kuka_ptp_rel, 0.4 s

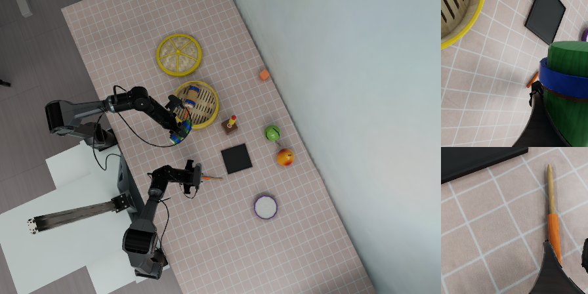R joints 55 119 -76 -43 58 110, 324 -47 41, 49 -29 -82, -49 -87 1, 29. L joints -8 87 -73 -35 59 -18, 344 140 215, 30 -54 -79, 28 -74 61, 38. Camera 407 -88 1199, 5 11 -99, 91 -42 0

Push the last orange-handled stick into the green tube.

R: PTP_REL {A1 -2.44, A2 3.22, A3 1.04, A4 -2.73, A5 -3.89, A6 3.16}
R: GRIP(27.6)
L: PTP_REL {A1 -7.16, A2 10.55, A3 -7.26, A4 -4.83, A5 1.10, A6 6.48}
L: GRIP(27.8)
